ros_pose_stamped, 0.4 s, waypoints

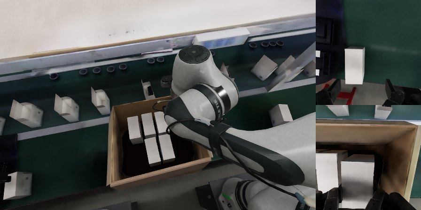R 357 -98 248, -1 -2 -100, -2 -100 2, 50. L 252 648 182, 1 -2 -100, 12 -99 2, 80. Camera 127 42 852, 44 -9 -89, -21 -98 0
right_pose: {position: {x: 0.3568, y: -0.0977, z: 0.2484}, orientation: {x: 1.000, y: -0.008, z: -0.004, w: 0.012}}
right_gripper: {position: 0.0497}
left_pose: {position: {x: 0.2515, y: 0.6480, z: 0.1822}, orientation: {x: 0.998, y: 0.062, z: 0.003, w: 0.010}}
left_gripper: {position: 0.0798}

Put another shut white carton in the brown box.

right_pose: {position: {x: 0.3596, y: -0.0882, z: 0.2245}, orientation: {x: 1.000, y: -0.005, z: 0.001, w: 0.000}}
right_gripper: {position: 0.0492}
left_pose: {position: {x: 0.2499, y: 0.6773, z: 0.1769}, orientation: {x: 0.998, y: 0.062, z: 0.001, w: -0.001}}
left_gripper: {position: 0.0802}
